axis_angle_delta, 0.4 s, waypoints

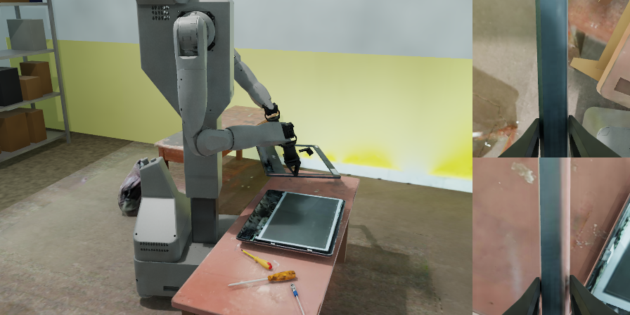R 436 12 118, 25 6 -97, 16 -99 -2, 26. L 361 460 117, 24 3 -97, 15 -99 1, 26. Base. Camera 334 -1913 893, -9 94 -34, 100 9 0

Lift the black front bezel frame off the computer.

right position: 0.0 0.0 0.0; rotation: -0.54 0.32 0.78 0.1; gripper: 0.0
left position: 0.0 0.0 0.0; rotation: 0.99 -0.06 0.11 0.1; gripper: 6.2
base: 0.0 0.1 0.0
